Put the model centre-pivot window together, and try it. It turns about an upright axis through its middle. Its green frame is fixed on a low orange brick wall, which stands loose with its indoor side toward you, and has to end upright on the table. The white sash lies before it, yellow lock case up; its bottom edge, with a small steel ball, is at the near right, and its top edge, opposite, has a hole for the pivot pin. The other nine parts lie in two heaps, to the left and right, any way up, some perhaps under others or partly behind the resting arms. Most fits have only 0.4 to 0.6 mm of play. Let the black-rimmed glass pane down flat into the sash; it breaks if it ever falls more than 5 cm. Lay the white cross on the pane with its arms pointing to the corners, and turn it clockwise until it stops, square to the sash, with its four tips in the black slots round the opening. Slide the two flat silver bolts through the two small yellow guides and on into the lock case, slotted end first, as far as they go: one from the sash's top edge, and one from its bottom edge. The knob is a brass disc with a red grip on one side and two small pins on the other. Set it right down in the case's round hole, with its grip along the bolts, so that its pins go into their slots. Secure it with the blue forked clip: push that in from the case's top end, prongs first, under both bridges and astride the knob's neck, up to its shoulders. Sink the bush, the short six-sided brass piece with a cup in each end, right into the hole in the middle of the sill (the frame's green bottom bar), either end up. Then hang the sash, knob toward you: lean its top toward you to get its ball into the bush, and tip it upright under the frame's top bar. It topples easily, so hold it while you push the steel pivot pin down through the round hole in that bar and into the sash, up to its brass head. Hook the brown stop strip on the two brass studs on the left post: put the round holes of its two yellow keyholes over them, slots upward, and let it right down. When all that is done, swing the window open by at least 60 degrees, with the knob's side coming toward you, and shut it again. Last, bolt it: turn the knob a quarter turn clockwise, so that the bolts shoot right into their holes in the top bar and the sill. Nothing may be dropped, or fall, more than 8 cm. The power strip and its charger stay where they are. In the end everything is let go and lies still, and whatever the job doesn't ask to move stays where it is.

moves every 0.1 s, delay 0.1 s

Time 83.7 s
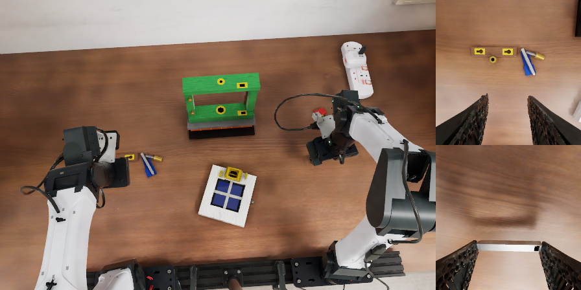C569 R578722327500600499597501526076 L435694308498594535600500507048

R497499507503468500490
R497499507503468500490
R497499506502468500490
R497499505502468499490
R497499505502468499490
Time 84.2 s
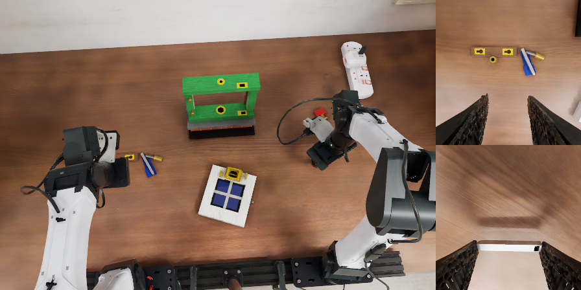C569 R578722327500600499580501560076 L435694308498594535600500507048

R498499505502469500490
R498499505502468500490
R497499505502468500490
R497499506502468499490
R497499505502468499490
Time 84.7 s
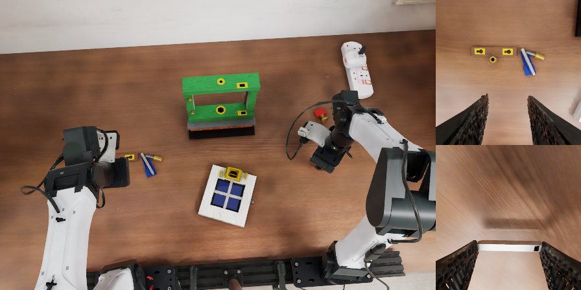C569 R578722327500600499554501584076 L435694308498594535600500507048

R498500505502468499490
R497500505502468500490
R497499505501468500490
R497499505501468500490
R498499506502468499490
